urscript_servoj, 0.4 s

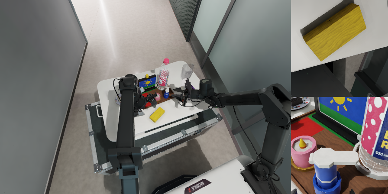R joints 8 120 64 32 -36 -15, 510 -126 69, 64 69 -35, 73 -68 0, 39. L joints -19 140 145 -91 27 -19, 428 77 122, -11 -45 -88, 2 -89 45, 63. Camera 142 209 709, 52 -20 -83, -37 -93 0
servoj([0.1379, 2.0896, 1.1136, 0.5625, -0.6211, -0.2692]) # right
rq_move(141) # right
servoj([-0.3288, 2.4421, 2.5291, -1.5844, 0.4677, -0.3283]) # left
rq_move(73) # left

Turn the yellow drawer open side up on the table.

servoj([0.1389, 2.0829, 1.1112, 0.5567, -0.6221, -0.2767]) # right
rq_move(138) # right
servoj([-0.3834, 2.4346, 2.4803, -1.5171, 0.3579, -0.0556]) # left
rq_move(70) # left
